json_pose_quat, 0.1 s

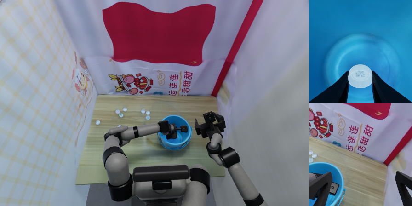R 281 -246 429, 93 6 -35, 17 -94 29, 89. L 341 -132 61, -1 -34 -94, -100 5 0, 31. Camera -106 23 1179, 54 -2 -84, -5 -100 -1
{"right": {"position": [0.281, -0.246, 0.429], "rotation": [0.070, 0.808, 0.155, 0.564], "gripper": 0.089}, "left": {"position": [0.341, -0.132, 0.061], "rotation": [0.124, 0.680, -0.713, 0.120], "gripper": 0.031}}

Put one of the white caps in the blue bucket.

{"left": {"position": [0.338, -0.132, 0.043], "rotation": [0.127, 0.678, -0.715, 0.113], "gripper": 0.020}}
